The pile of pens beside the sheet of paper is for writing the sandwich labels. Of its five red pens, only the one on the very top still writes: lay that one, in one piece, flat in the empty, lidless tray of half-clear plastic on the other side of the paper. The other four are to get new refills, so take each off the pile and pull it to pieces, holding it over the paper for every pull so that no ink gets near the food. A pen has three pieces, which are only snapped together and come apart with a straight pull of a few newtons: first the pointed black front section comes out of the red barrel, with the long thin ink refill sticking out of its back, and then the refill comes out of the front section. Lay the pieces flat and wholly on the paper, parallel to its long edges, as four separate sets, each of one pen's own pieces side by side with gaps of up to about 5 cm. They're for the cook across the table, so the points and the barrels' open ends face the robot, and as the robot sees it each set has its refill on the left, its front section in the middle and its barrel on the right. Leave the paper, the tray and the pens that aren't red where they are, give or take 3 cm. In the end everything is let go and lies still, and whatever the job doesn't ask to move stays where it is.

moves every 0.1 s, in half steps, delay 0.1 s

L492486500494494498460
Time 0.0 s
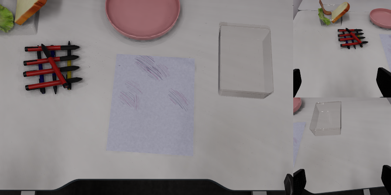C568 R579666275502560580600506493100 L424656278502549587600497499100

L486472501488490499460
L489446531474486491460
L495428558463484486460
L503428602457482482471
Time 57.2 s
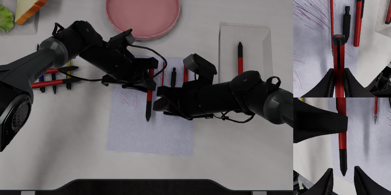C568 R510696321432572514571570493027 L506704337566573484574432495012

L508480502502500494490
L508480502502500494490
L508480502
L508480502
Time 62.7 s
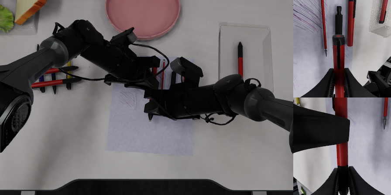C568 R503702323432572514572570493011 L507702337568571484572430495012

R485504439488478505490 L485460571520482495490
R485510431486476503490 L485460577522478495490
R487514431486478501490 L487462575522478495490
R491516436484482501490 L495472562518480495490
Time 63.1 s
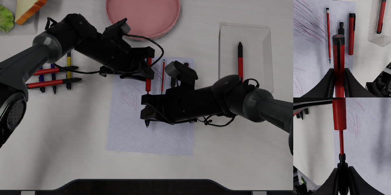C568 R501702317429570506570571499011 L504700346569572494572431495012

R493516438484484501490 L498478554514482495490
R496506458490492500490 L500486536508490498490
R497494480496500502490 L501492514500498500490
R502484498504512502490 L512508495490510504490
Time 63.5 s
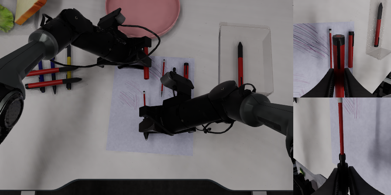C568 R500704311429571500571571499011 L504698351570572501571430495012

R506478504510518502490 L523520483482520505490
R510480504514522499490 L525528483478522507490
R512480505516522499490 L523532481476524507490
R510494504510516498490 L520526489484512503490
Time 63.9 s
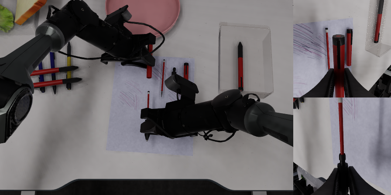C568 R502702311430571509571570495011 L506699351569572490572431494012

R506506502504508498490 L514520495492502498490
R502506500 L510514500
L510510500
L508510500
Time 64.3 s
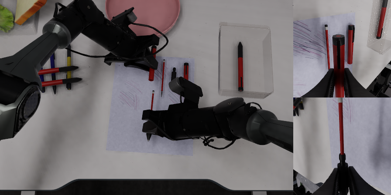C568 R503702311432572515571570493011 L507701350568572484572431494012

L508510500
L508510500
L508510500
L508510500
L508510500
L506508500
L504506500
